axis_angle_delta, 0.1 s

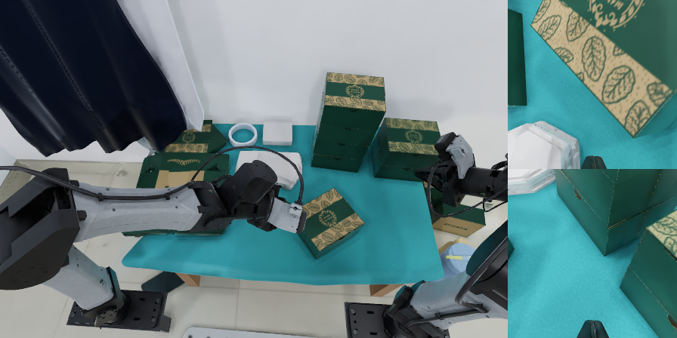R 293 -368 160, 53 61 -59, 77 -64 3, 0. L 234 -67 104, 39 -62 -68, -77 18 -61, 0. Camera -84 -34 738, 54 6 -84, 6 -100 -4

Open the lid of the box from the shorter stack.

right position: -3.0 2.6 -1.2; rotation: -0.70 0.51 0.50 5.0
left position: 1.6 -1.3 0.2; rotation: -0.27 0.58 -0.77 9.2
